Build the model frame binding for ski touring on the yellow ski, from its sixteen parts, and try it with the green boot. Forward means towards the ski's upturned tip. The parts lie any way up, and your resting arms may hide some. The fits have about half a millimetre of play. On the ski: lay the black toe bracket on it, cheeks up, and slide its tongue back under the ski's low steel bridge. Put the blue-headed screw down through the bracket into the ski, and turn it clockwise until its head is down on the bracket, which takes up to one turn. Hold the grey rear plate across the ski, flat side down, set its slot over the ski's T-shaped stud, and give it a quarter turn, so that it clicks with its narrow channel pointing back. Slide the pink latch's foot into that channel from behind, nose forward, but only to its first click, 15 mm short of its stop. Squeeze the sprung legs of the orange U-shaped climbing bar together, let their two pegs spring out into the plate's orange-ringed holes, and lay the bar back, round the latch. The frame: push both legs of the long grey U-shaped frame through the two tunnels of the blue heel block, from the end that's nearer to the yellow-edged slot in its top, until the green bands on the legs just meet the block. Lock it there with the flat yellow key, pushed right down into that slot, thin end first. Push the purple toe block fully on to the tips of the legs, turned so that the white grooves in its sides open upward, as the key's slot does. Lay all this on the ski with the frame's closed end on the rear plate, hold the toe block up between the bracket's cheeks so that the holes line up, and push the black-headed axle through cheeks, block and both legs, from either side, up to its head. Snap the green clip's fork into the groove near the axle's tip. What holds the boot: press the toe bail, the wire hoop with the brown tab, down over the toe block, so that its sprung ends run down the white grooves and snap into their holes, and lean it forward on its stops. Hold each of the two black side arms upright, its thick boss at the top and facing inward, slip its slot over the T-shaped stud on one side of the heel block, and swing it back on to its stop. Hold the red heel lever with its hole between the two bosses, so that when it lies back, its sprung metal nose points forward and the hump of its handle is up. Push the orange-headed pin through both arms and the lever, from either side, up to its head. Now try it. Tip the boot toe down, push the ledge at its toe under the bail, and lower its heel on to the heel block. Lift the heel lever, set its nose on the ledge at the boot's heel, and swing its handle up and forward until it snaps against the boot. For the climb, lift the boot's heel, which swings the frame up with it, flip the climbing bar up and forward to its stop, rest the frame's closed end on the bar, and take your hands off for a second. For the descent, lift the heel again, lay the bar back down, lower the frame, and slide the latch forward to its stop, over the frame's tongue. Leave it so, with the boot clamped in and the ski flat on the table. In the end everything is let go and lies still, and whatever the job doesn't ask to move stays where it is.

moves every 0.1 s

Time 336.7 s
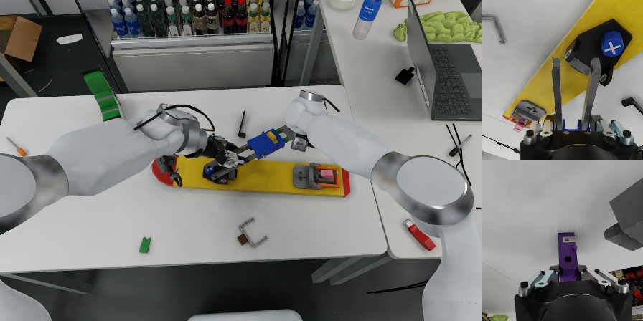C562 R556714415520571567405499530024e582622298 L504698362564572526446518582048e418592284

L491490505494483500490
L491490505494483501490
L491490507495483501490
L492490506495483500490
